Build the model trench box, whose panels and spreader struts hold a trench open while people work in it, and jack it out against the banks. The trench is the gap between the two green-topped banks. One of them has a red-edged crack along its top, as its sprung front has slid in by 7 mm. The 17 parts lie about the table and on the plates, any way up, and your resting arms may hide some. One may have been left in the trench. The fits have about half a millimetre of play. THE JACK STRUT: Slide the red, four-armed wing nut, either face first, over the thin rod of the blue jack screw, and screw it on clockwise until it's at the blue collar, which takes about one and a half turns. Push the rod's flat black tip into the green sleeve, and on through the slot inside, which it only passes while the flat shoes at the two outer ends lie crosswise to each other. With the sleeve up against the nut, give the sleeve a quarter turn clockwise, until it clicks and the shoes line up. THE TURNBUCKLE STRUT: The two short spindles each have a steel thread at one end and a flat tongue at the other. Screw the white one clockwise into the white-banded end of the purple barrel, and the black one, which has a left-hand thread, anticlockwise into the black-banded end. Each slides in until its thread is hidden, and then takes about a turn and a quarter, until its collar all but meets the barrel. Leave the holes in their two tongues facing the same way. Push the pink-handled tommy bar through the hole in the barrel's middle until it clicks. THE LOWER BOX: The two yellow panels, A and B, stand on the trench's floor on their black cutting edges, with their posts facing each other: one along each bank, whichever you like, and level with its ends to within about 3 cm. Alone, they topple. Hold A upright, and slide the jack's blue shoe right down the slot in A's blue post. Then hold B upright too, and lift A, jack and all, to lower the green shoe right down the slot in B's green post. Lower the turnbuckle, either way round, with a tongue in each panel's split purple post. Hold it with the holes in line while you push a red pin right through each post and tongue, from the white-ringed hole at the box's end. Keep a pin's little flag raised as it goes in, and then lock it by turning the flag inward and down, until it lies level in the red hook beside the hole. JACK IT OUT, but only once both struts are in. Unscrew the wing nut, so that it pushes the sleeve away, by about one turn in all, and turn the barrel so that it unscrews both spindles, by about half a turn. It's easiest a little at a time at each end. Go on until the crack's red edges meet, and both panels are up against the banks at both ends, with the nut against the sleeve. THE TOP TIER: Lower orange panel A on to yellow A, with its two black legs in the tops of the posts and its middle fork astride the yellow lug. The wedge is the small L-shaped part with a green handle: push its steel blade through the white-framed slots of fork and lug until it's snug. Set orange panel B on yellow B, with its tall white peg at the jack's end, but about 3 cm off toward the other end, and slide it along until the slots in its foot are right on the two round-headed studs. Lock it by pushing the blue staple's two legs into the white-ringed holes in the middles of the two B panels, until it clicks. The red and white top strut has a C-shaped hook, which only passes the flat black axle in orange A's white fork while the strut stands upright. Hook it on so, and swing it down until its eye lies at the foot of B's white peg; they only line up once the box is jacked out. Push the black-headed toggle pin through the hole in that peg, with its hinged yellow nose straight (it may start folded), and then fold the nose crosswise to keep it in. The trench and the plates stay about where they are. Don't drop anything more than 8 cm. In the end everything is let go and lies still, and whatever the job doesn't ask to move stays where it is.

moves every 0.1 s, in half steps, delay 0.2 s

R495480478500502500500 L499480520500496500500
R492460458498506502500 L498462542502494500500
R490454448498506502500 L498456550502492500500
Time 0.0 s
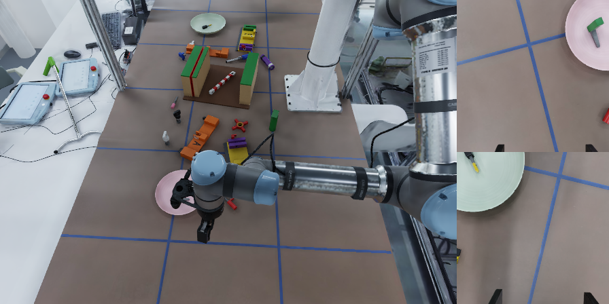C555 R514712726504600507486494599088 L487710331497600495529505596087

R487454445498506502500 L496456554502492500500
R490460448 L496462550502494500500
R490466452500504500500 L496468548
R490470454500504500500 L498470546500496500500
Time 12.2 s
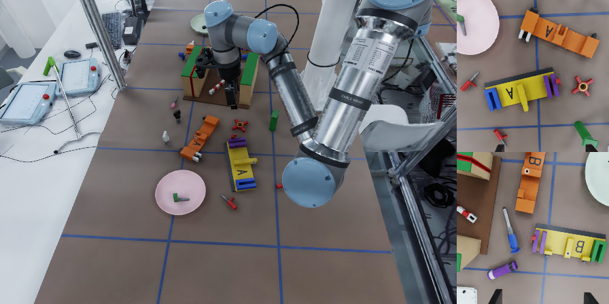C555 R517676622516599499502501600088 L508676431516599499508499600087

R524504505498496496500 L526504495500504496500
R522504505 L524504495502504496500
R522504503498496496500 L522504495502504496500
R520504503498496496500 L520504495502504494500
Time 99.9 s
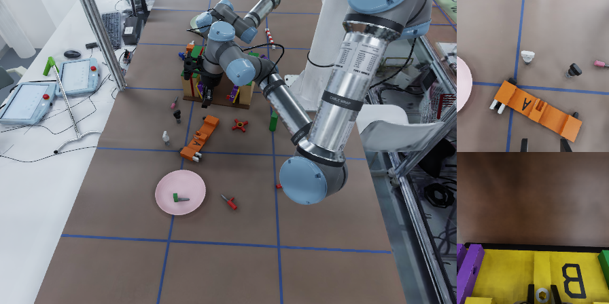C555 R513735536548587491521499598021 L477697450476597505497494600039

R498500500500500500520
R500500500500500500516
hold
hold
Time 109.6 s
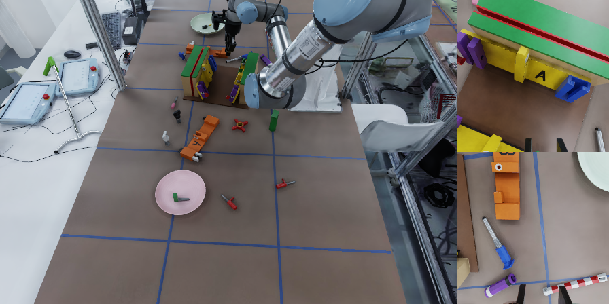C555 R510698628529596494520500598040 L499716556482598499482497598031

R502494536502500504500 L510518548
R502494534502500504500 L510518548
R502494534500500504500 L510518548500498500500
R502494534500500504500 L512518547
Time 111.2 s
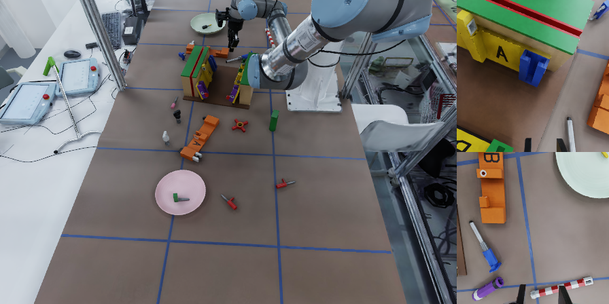C555 R511696639525597495520500598040 L503725578484599498479498598031

L510528542
L510528540
L510528538498498500500
L510526536
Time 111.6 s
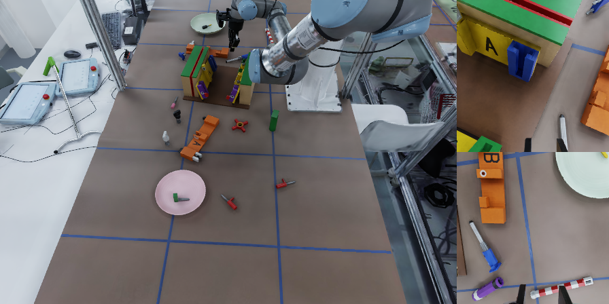C555 R511696639525597495520500598040 L504728582484599498477499597031

L510524534
L507520530
L507516524
L507516522
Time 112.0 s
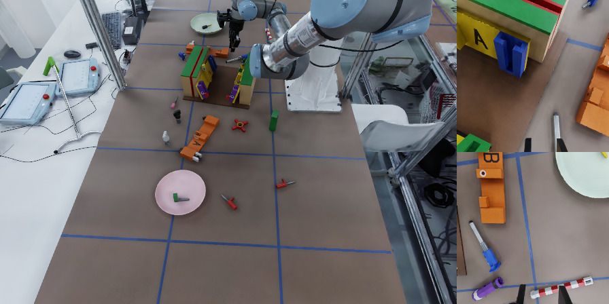C555 R511696639525597495520500598040 L505731586484599497477499597031

L507516520500498498500
L505516518
L505516516
L505514516
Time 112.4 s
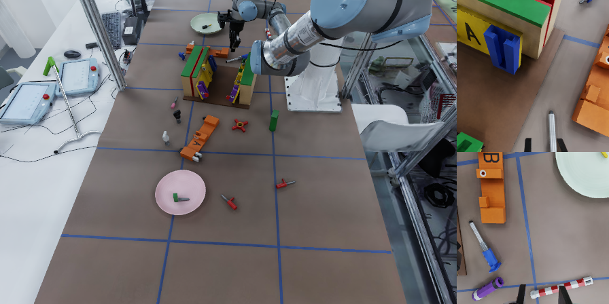C555 R511696639525597495520500598040 L505733589484599497476500597031

L507514514
L507512514
L507512512
L505510512
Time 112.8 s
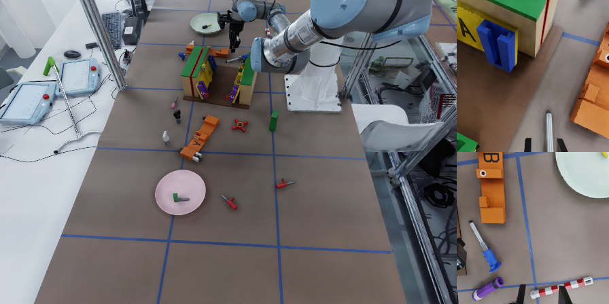C555 R511696639525597495520500598040 L505735591485599496476500597031

L504508510
L504508510
L504508508
L504506508
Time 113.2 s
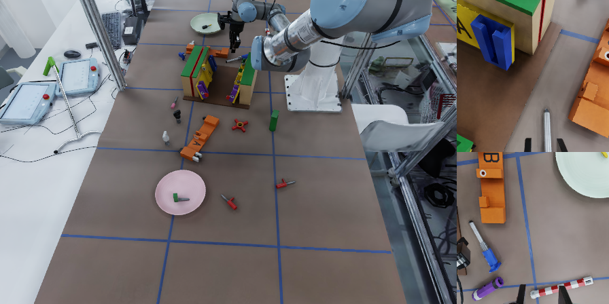C555 R511696639525597495520500598040 L506737592485599496476500597031

L504506508
L504506508
L504506508
L504506508
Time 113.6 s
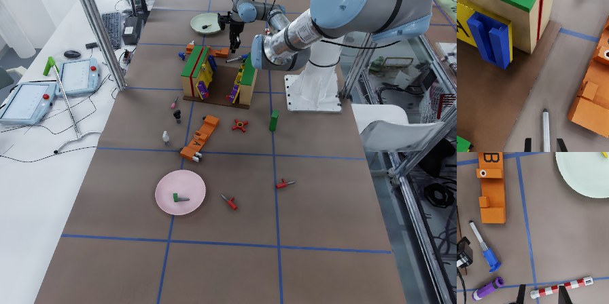C555 R511696639525597495520500598040 L506737592485599496476500597031

L504506508500498500500
L504506508
L504506508
L504506508
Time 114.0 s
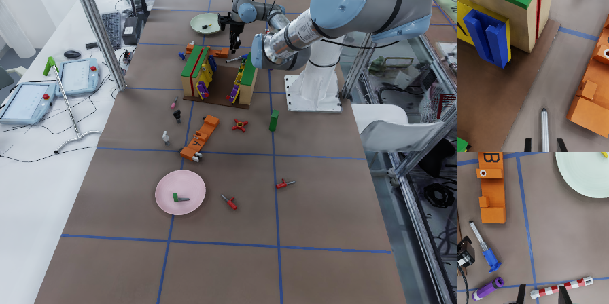C555 R511696639525597495520500598040 L506738593485599496475500597031

L504504506
L504502506
L504502504
L502500504
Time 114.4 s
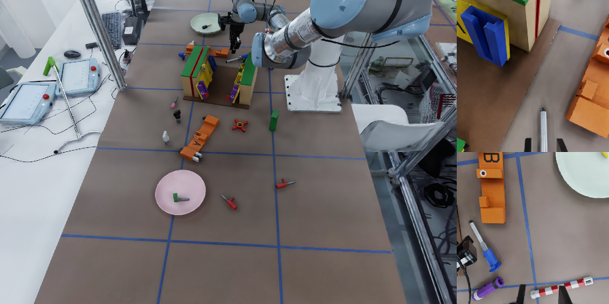C555 R511696639525597495520500598040 L506739594485599496475500597031

hold
hold
hold
hold
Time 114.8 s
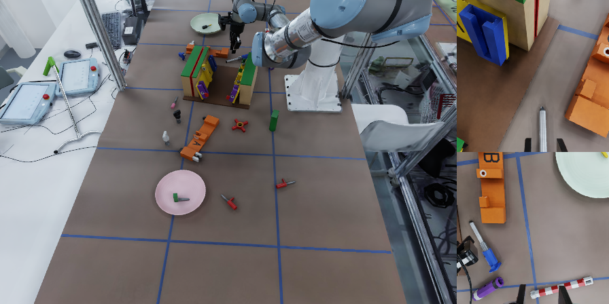C555 R511696639525597495520500598040 L506739594485599496475500597031

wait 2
L498512498
L496524498
L494534498
L494538500
L494538500
L494532500
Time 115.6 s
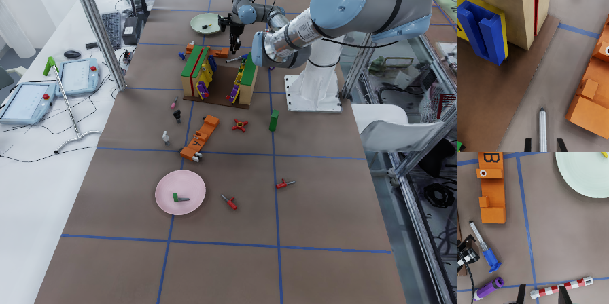C555 R511696639525597495520500598040 L506741594485599496475500597031

L496530500
L496528500
L496528500
L496526498502500500500
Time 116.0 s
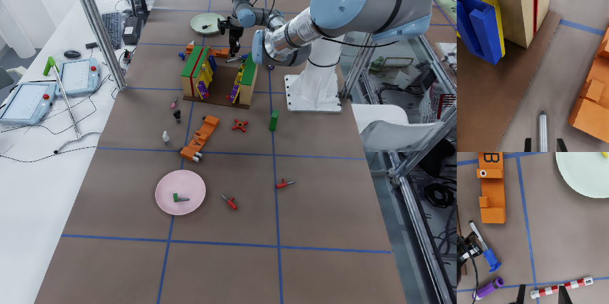C555 R511696639525597495520500598040 L505745594485599496475500597031

L496524498
L496522498
L496520498
L498520498
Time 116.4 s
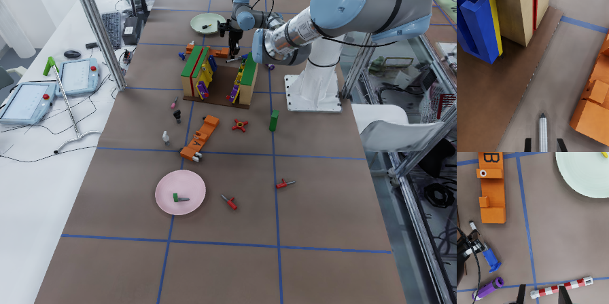C555 R511696639525597495520500598040 L505748594485599497475499597031

L498514500
L498512500
L498512500
L498512500
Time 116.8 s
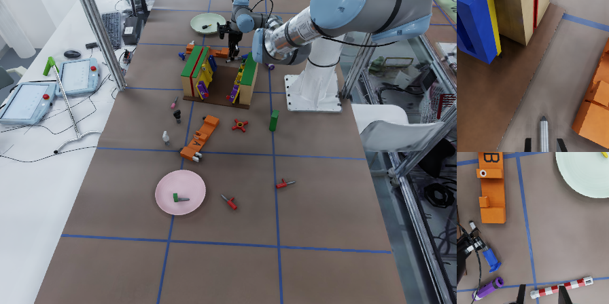C555 R511696639525597495520500598040 L504751594485599497475499597031

L500510500
L500510500
L500508500
L500508500
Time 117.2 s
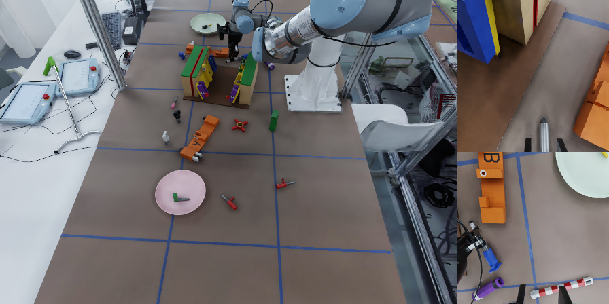C555 R511696639525597495520500598040 L504752594485599497475499597031

L498508500
L500506500
L500508500
L500508500
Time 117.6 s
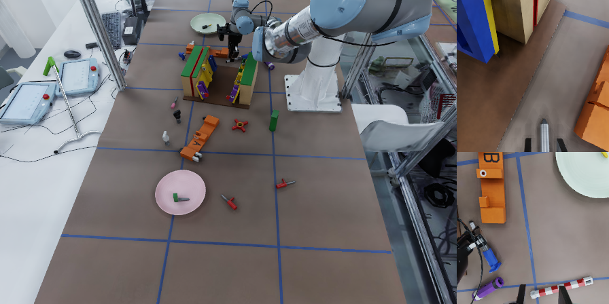C555 R511696639525597495520500598040 L504753594485599497475499597031

L500508500
L498508500
L498506500
L500506500
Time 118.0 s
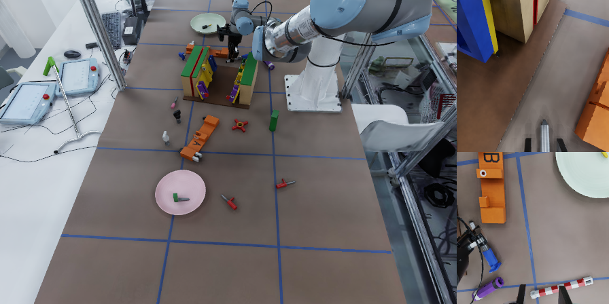C555 R511696639525597495520500598040 L504754594485599497475499597031

L500506500
L500504500
hold
L500502500502500500468
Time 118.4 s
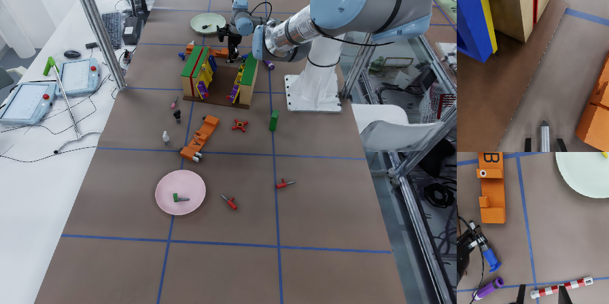C555 R511696639525597495520500598040 L504755594485599497475499597031

L500502500502500500468
L500500500502500500468
hold
L500504496500500500476
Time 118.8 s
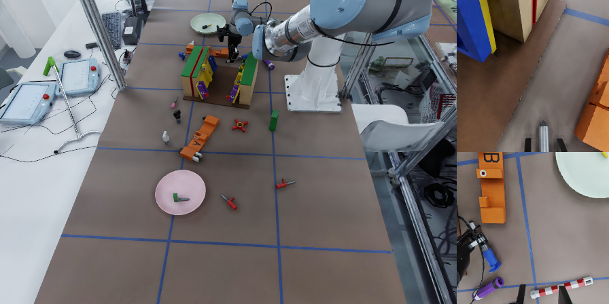C555 R511696639525597495520500598040 L504754594485599498475498597027

L500504498500500500489
L500502498498500500489
L500502498498500500489
hold
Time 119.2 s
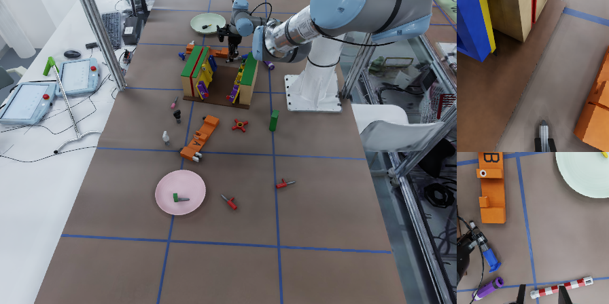C555 R511696639525597495520500598040 L504755594485599498475498597011

hold
L500502496
L500502496
L500502496
L500502496
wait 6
R500498494494496508506 L500492498
R501494488487490513506 L500482498
R503492482485486517506 L500470498
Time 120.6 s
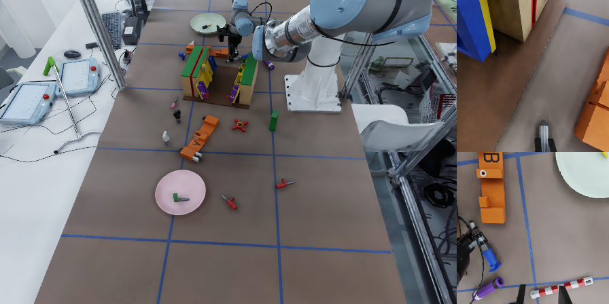C555 R511696639525597495520500598040 L504755594485599498475498597011

R505490480483484519506 L498460500
R507490478483484519500 L498454500
R509490478483484519500 L496450498
R509490478485484517500 L494452498
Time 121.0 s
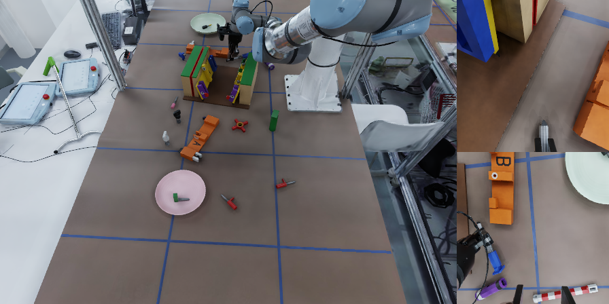C555 R511696637520598491515506599046 L504752594485599498475498597011

R509490478485484517500 L496452496502496498490
R509490476485484517500 L494452494504494496490
R511490473485484517500 L494452492504492494490
R511490473485484517500 L494450490506490492490
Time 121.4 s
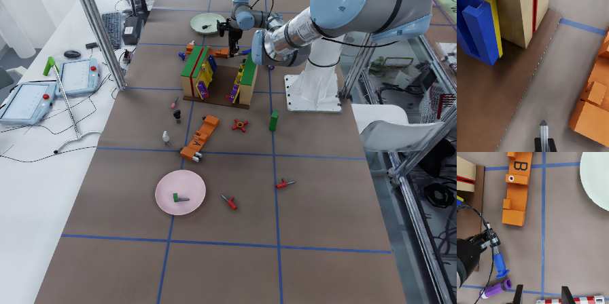C555 R512695635513598485508514599046 L504746594485599498475498597011

R511490473487486517500 L496452490506490492490
R511490475487486517500 L495452488506490490490
R511492475489488515500 L495452486506488490490
R509492476489488515500 L493452484505488488490
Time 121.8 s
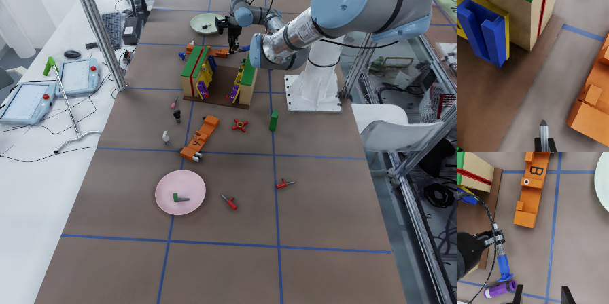C555 R512694632508598481501519598046 L504742593488599499472497596011

R509492476489488515500 L493452482505488488490
R509492476489488515500 L493452482505488486490
R511492475491488514500 L493452482505486486490
R509492480493490512500 L493460484506488490490
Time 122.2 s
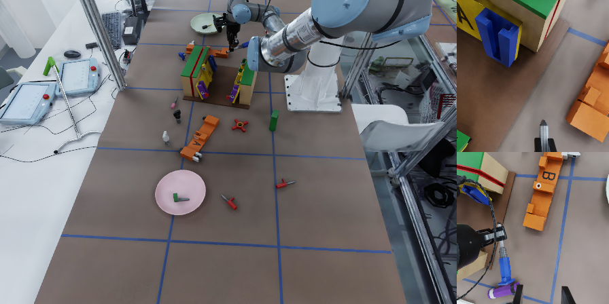C555 R514692629502597476494524597046 L504736591494600502466496594011

R509492478491490514500 L493460482505488488490
R511492475491488514500 L493462478505486488490
R511490471489486517500 L493460474507486486490
R513490469489486519500 L491460472507484484490
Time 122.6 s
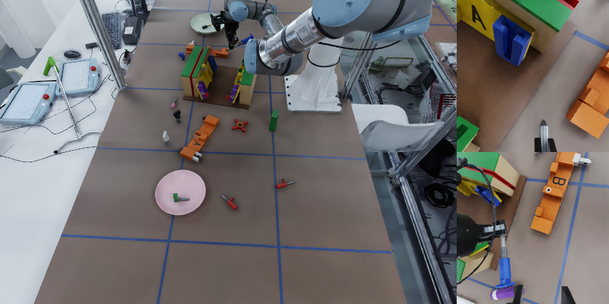C555 R514692627499596473489527596046 L504731590498600504462496592011

R513490469489486519500 L491460472507484484490
R512490465489486521500 L491462468507482482490
R514490463489484523500 L490462466505482480490
R514490461489484525500 L490464464505482480490
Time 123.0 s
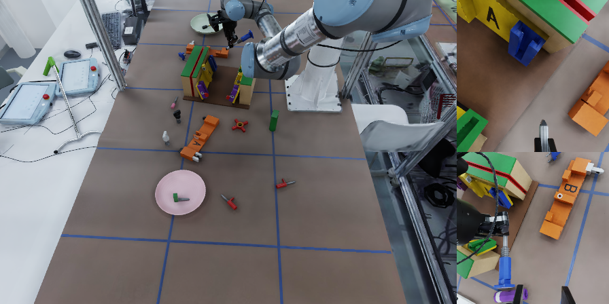C555 R515691624493595468482530594046 L504727587504600507456496590011

R514490459489484525500 L490466462505480478490
R513492467491488520500 L493472470505484484490
R512490465491486520500 L493474470505484482490
R512490463489486523500 L493476468505482480490
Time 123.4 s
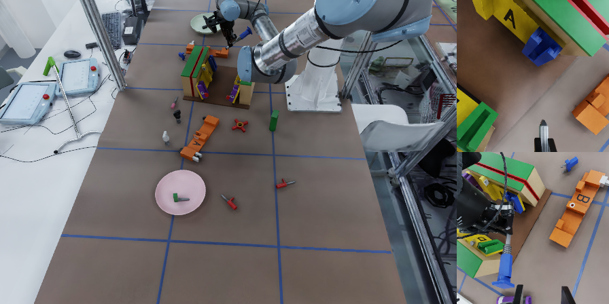C555 R517690619486592463472532590046 L503722582513599510449498586011

R512490457489484527500 L490476464505480478490
R512492459489484525500 L490478466505482478490
R512492457489484527500 L490478466505480478490
R512492455489484529500 L491478468505480476490
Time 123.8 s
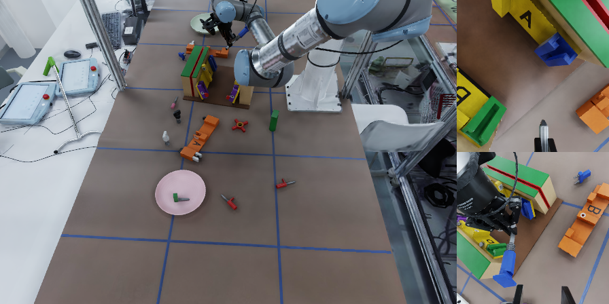C555 R518689615480589458464533587046 L502720579520597514443500582011

R512494455489484531500 L491478468503480474490
R510494459491486526500 L493480472503482476490
R508496460493486526500 L493482476503484480490
R506496462493486526500 L493484482501486482490
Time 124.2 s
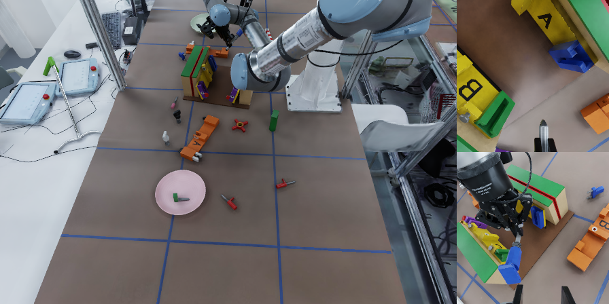C555 R519688610473585454456532584046 L502718575528594517437504578011

R506498464493486526500 L493486486501488484490
R506498466493488524500 L493486488501488486490
R505498470495490522500 L494490490501490488490
R503500472495490520500 L494494492500492492490
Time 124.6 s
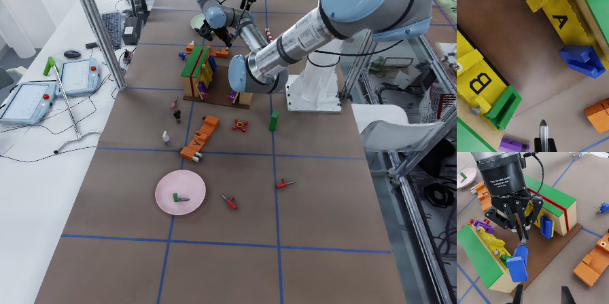C555 R520688605466579449447529580046 L502715572536591520433510573011

R503502474497492520500 L494496494500496494490
R501504476497492518500 L494498496
R501504480497492516500 L494498498
R501504482497494516500 L496498498
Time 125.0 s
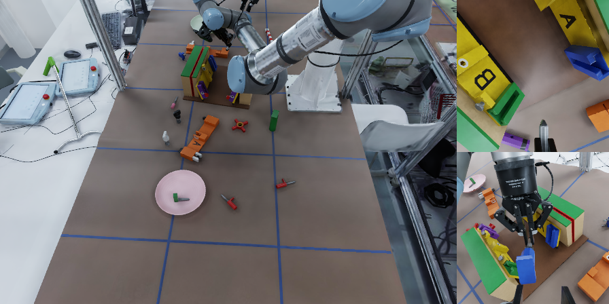C555 R520687601461575446441525577046 L502715571539590522431512571011

R501504484497494514500 L496498500
R501504486499494512500 L498498502
R499504486499494512500 L498496502
R499504488498496510500 L500496504
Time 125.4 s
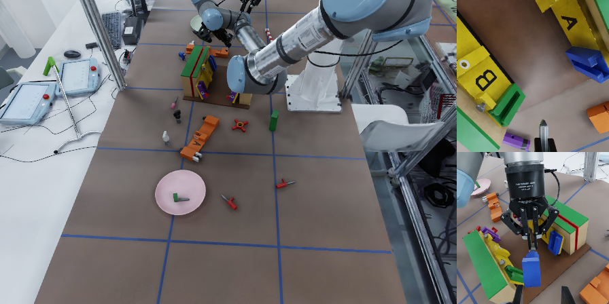C555 R520688599458571444437522575046 L501715571539589522431513571011

R500504490498496510500
R500504490498496508500
R500504492498496508500
R500506492498498508500
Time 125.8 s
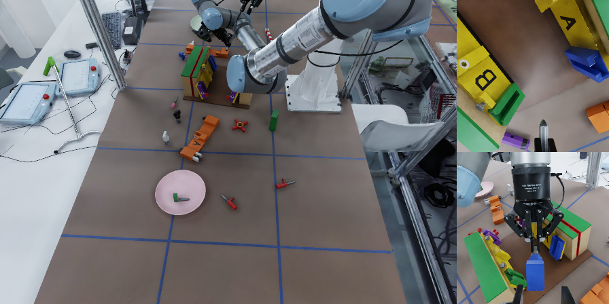C555 R520688597456569443435520573046 L501714571539589522431513571011

R500504492498498508500
R500504492498498508500
R500504492500498506500
R500504494500496506500
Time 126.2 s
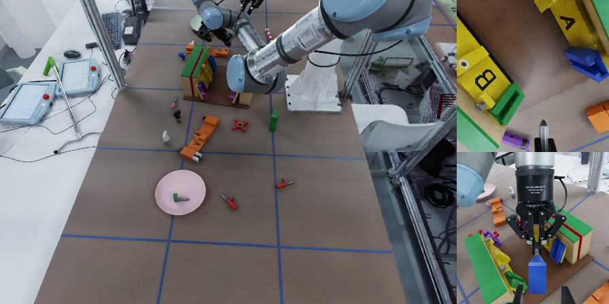C555 R520688596454567441433518572046 L501714571539589522431513571011

R500504494500496506500
R500504492498496506500
R500504490498498508500
R500504492498498506500
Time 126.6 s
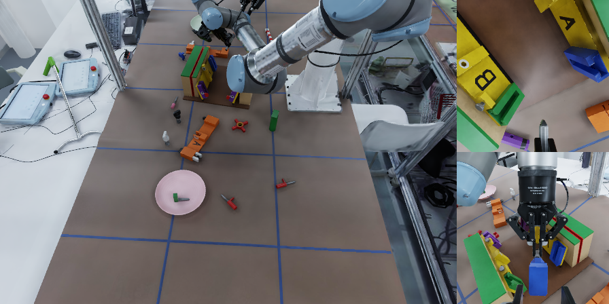C555 R520689596453566441432516572046 L501714571539589522431513571011

R500502494
R500502496
hold
hold
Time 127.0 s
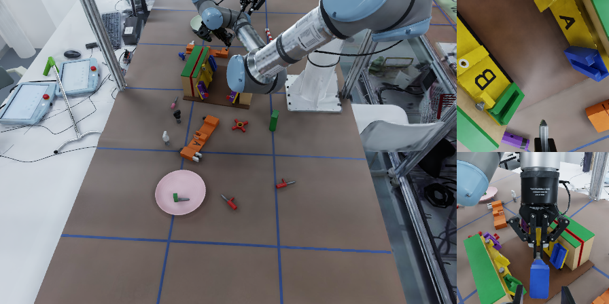C555 R520689595452564440431515571046 L501714571539589522431513571011

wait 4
R496508492
R489514486
R485522481
R483526479
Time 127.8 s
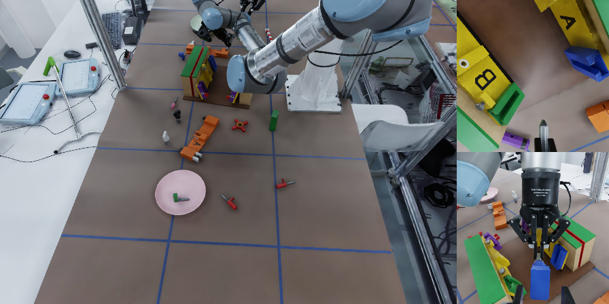C555 R520689594452564440431514571046 L501714571539589522431513571011

R483526479
R485522483
R485522483
R487520485
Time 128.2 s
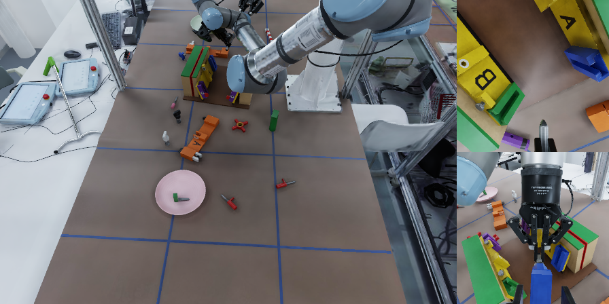C555 R518692592452564440431514571046 L501714571539589522431513571011

R487518485
R487518487500502500500
R489516486
R489516488
